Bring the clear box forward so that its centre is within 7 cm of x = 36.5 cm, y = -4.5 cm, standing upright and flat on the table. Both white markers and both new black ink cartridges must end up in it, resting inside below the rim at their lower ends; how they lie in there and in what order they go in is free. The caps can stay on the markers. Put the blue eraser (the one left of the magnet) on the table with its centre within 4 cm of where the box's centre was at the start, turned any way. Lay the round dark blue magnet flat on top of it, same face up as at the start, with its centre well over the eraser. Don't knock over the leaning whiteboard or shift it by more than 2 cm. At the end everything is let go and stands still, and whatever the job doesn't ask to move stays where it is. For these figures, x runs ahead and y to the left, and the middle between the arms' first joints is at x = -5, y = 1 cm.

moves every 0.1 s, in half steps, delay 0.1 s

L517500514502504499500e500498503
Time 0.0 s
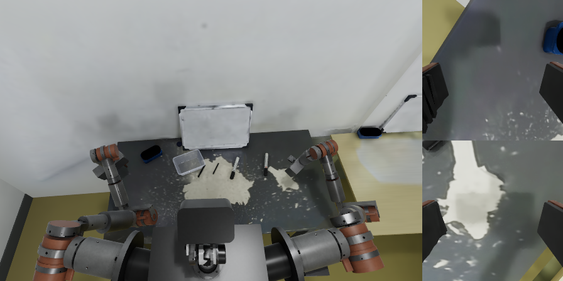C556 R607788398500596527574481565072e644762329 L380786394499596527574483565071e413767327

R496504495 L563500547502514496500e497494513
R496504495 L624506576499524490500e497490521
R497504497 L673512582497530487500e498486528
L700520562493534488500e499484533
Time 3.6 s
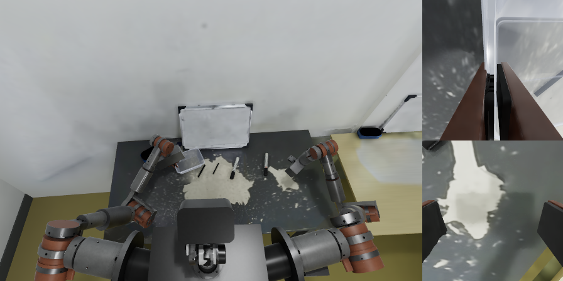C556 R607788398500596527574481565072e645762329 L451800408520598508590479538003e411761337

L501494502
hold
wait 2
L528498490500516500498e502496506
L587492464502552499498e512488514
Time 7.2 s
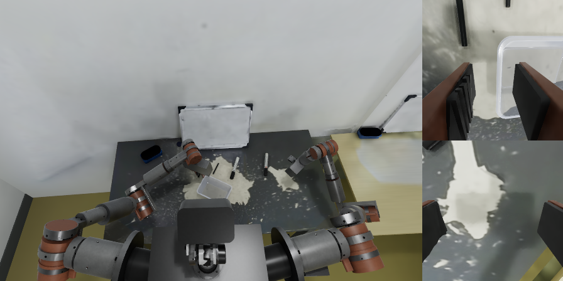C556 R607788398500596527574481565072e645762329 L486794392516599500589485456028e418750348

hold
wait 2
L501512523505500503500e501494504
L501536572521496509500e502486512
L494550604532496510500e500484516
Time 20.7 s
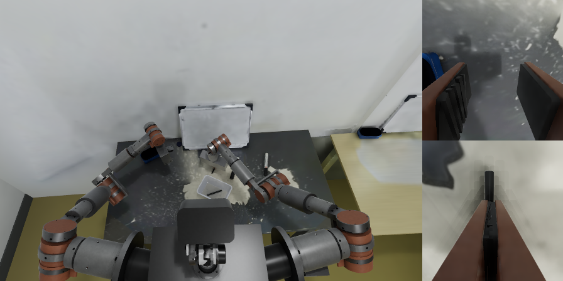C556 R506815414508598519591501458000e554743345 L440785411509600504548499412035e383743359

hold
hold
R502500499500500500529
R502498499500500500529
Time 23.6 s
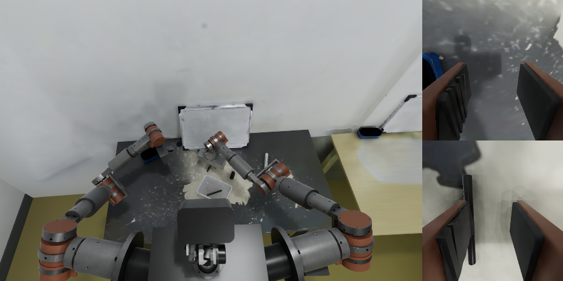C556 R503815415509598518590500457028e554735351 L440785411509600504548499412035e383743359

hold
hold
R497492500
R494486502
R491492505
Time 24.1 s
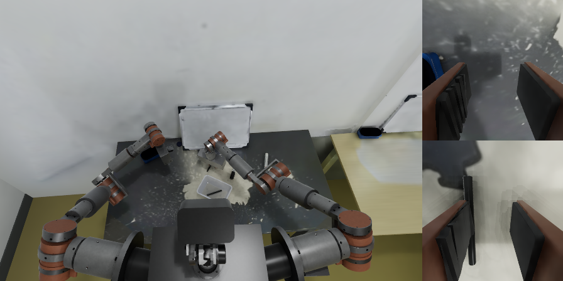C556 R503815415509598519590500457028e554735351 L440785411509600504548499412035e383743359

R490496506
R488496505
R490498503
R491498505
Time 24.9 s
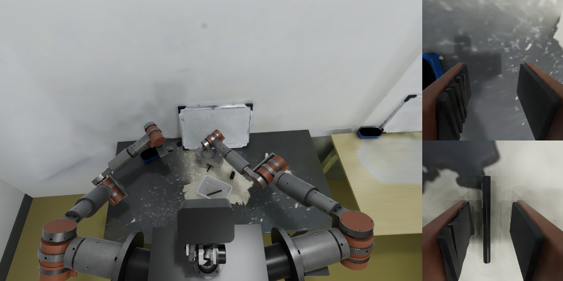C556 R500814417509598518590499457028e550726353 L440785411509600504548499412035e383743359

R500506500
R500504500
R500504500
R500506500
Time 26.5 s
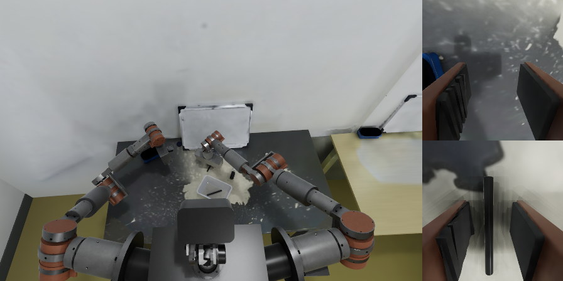C556 R500817418509598519590500457028e547721354 L440785411509600504548499412035e383743359

hold
R498500501500500500471
R500502500500500500471
R499502498498502501493
R499500498500502500494
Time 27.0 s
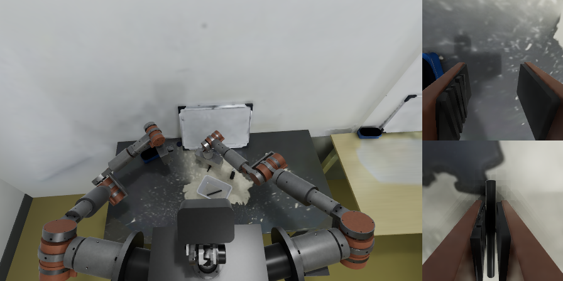C556 R500817418509598519590500457007e547720354 L440785411509600504548499412035e383743359

R500500500500500500494
R500500500500500500494e504506499
hold
hold
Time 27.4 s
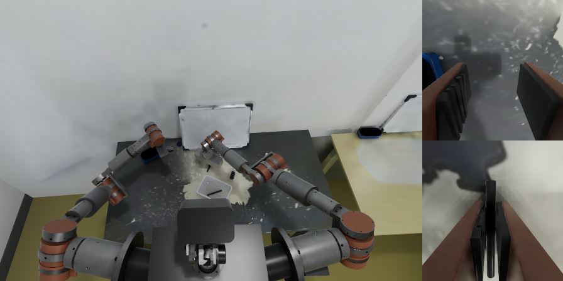C556 R499817418509598519590500457007e547721354 L440785411509600504548499412035e383743359

hold
hold
hold
R501496504e504506502
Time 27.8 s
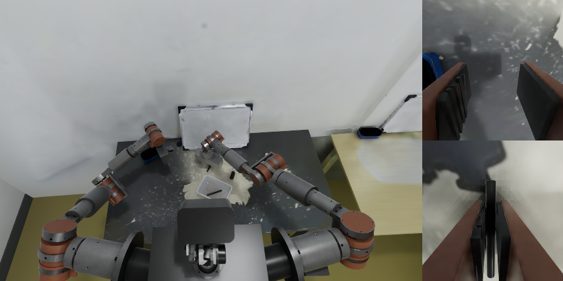C556 R499817418509598519590500457007e547721354 L440785411509600504548499412035e383743359

R500484516503502503494e511510504
R499470524502502506494e523516509
R499458530504498507494e530514514
R494446524504496507494e537522516
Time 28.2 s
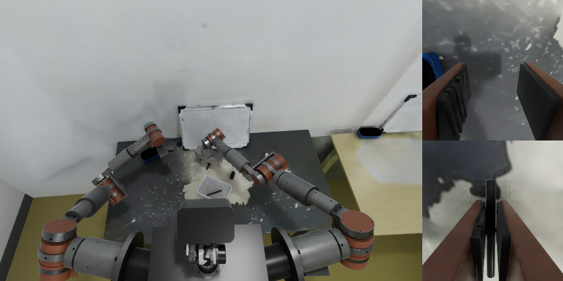C556 R498812420506598520590504456007e550724355 L440785411509600504548499412035e383743359

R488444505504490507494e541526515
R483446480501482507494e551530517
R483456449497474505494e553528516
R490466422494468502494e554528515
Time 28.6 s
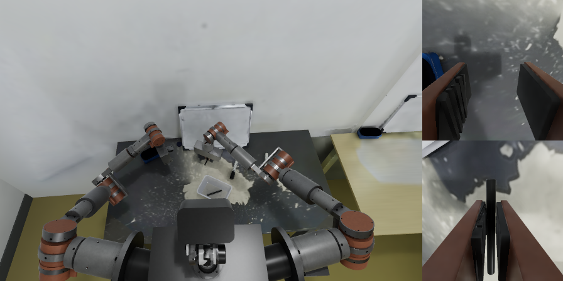C556 R495799419497598521594510466003e559728358 L440785411509600504548499412035e383743359

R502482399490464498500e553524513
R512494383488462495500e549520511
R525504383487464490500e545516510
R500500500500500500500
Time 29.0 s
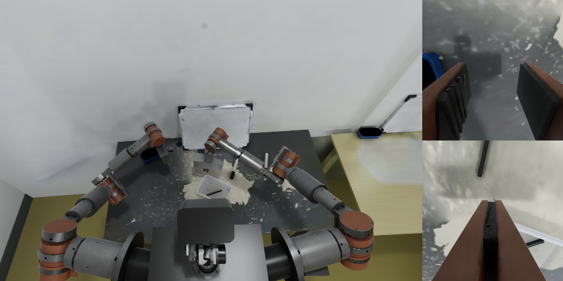C556 R495796395495599511600506492000e570733361 L440785411509600504548499412035e383743359

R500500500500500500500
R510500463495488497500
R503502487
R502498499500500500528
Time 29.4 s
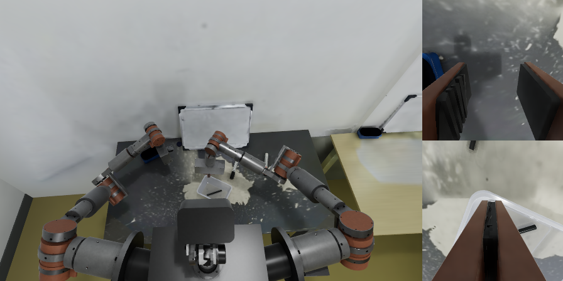C556 R497796391496600508600504496000e572734362 L440785411509600504548499412035e383743359

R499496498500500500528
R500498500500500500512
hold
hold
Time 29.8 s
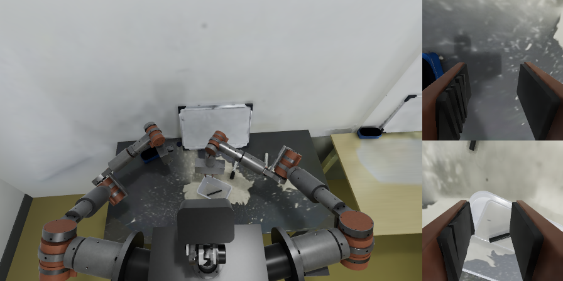C556 R497796391496600509600504496028e573735362 L440785411509600504548499412035e383743359

hold
R515506508e512508498
R557518531498504504500e548532499
R613534557495508507500e596560493
R675546578500512506500e631574482
R725544588506516500500e658576467
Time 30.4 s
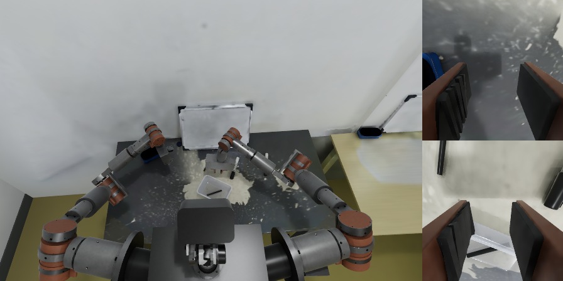C556 R514800401492599508599508493028e587742360 L440785411509600504548499412035e383743359

R756536581512514493500e661562456
R757520567515514487500e652544451
R715508542514510486500e622526455
R637500521511506488500e575510471
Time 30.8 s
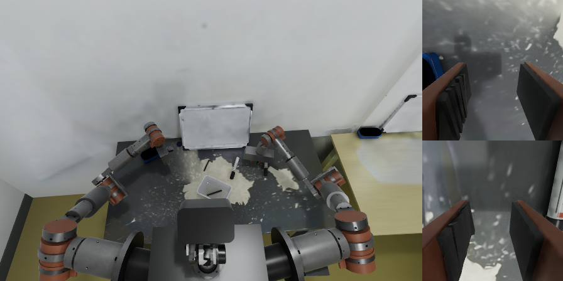C556 R566805417499598518599503484028e617754353 L440785411509600504548499412035e383743359

R554500505503504495500e528504487
R508500501
hold
hold
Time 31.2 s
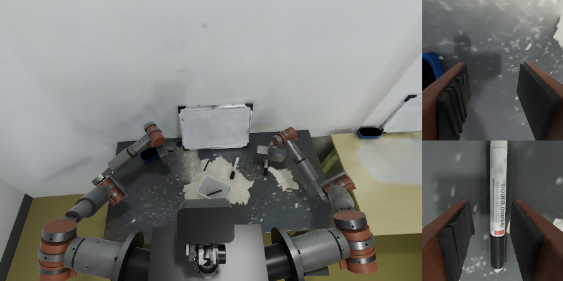C556 R577805419503598521598500482028e625755349 L440785411509600504548499412035e383743359

hold
L510504502499496498500e507498502
L532516507499488498500e522496505
L559528511499480498500e542494507
L583540512499472498500e559492508
L601546512500464497500e572488508
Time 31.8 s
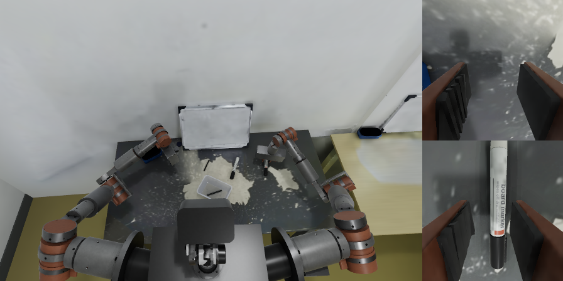C556 R577805419503598521598500482028e625755349 L449791412510599503558497419035e389742360

L608550514502462499500e580484506
L610548513504460499500e586480503
L606544511507460499500e585478499
L597538510509464498500e583476496
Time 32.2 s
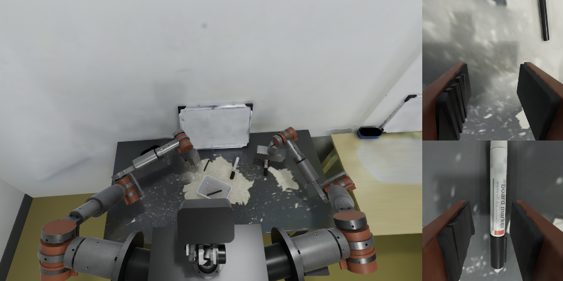C556 R577805419503598521598500482028e625755349 L472802415509599508581497441035e406738360

L584528510509468498500e573474494
L567520509509476498500e562476493
L553510508509482498500e546484493
L529506504504490499500e527490495
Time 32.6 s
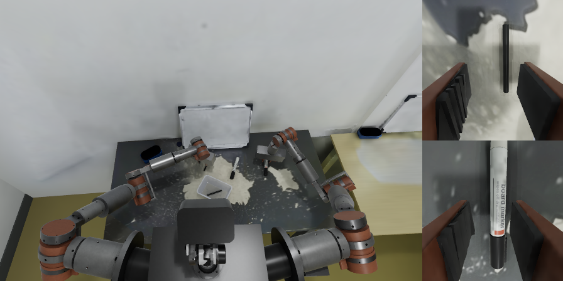C556 R577805419503598521598500482028e625755349 L489808417508598517592499461035e420734359

L508502501e507496499
hold
hold
hold
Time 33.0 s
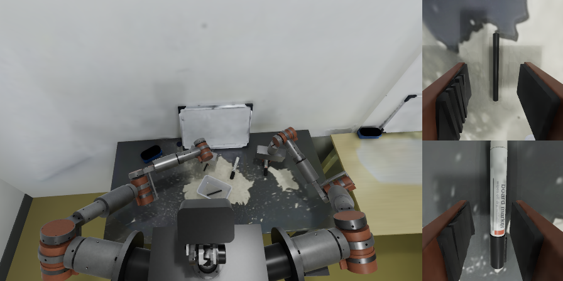C556 R577805419503598521598500482028e625755349 L492808418508598519593499463035e424733359

hold
L503520500e506504495
L510554499e520508486
L507556499500502500500e520508486
L502526496e506506492
L500504497
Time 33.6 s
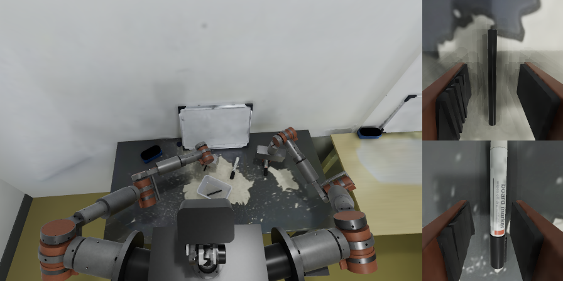C556 R577805419503598521598500482028e625755349 L493816418508598519593499463035e427733357

hold
hold
hold
L500500500500500500465
L500498500500500500465
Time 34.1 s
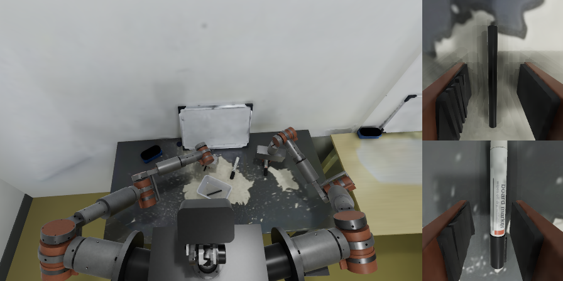C556 R577805419503598521598500482028e625755349 L493817418508598519593499463024e427734357

L500498500500500500486
L502500499500500500494
L502500499500500500494
L500500500500500500494
L508476491498504501494e497498503
L520422468494510502494e493488511
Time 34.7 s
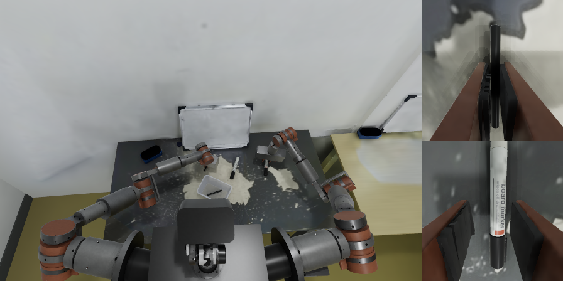C556 R577805419503598521598500482028e625755349 L493816417508598518593500462007e427733357

L524382451494516502494e489482515
L515402462496514501494e489486512
L506460485e497494505
L502494499
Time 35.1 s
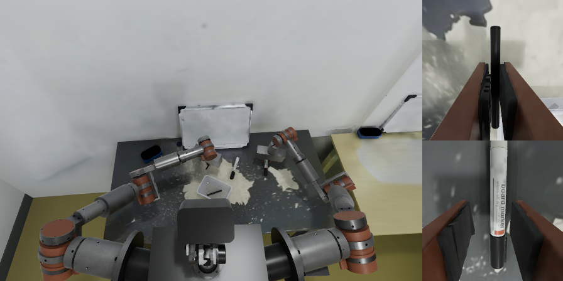C556 R577805419503598521598500482028e625755349 L497796409508599514589500454007e426731359

hold
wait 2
L514504457498514504494e507512489
L537510367489548512494e520538468
L544506307482570513494e530554452
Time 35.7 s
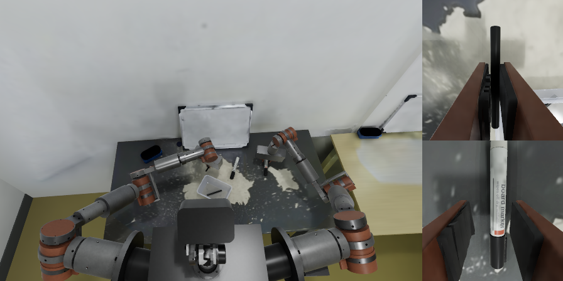C556 R577805419503598521598500482028e625755349 L498797401506599511583501445007e426732358

L532500345485556507494e522544458
L514500436494522502494e510518481
L504500489
hold
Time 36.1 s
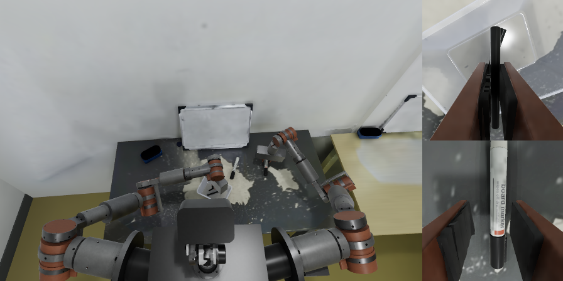C556 R577805419503598521598500482028e625755349 L504798376503600501562499422007e431740350

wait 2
L502530499e498510494
L503584500e497528481
L499592498500502500494e496530477
L496544495e497516490
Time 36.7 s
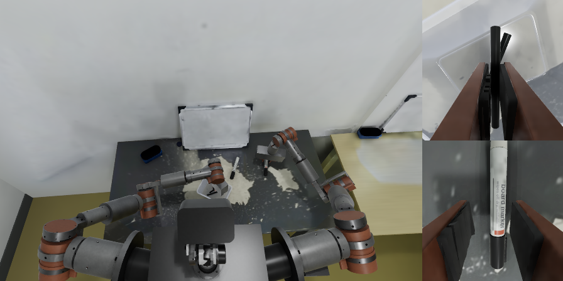C556 R577805419503598521598500482028e625755349 L505808376504600502562499422007e431742349

L499510496
hold
hold
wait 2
R500500500500500500507 L500500500500500500529
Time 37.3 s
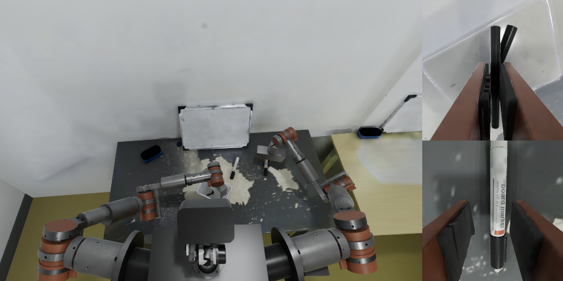C556 R577805419503598521598500482028e625755349 L504812376503600501562499421007e430744347

R500500500500500500507 L498502501500500500529
L500502500500500500514
Le505508491
Le504508492
